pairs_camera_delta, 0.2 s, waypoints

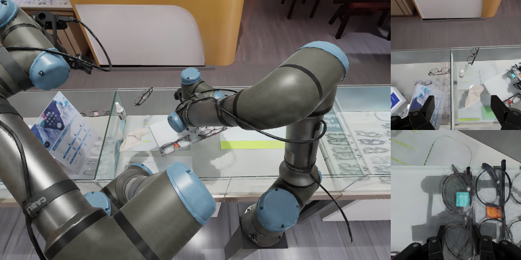R -18 -21 1105, 0 57 82, 89 -38 26, 45. L -380 -186 732, 0 10 100, 100 1 0, 88. Camera 916, 0 -57 -82

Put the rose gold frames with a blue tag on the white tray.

R: position x=+0 y=+3 z=+5 rotation rx=-0.1 ry=+0.1 rz=-0.1 grip=-40
